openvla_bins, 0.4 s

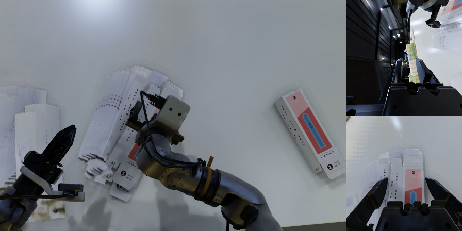R -38 -2 914, -3 -45 89, 82 50 28, 82. L -183 29 757, 55 -80 24, -16 18 97, 27. Camera 916, 0 -25 -97

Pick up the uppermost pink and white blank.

128 128 128 128 128 128 237 128 128 128 128 128 128 81
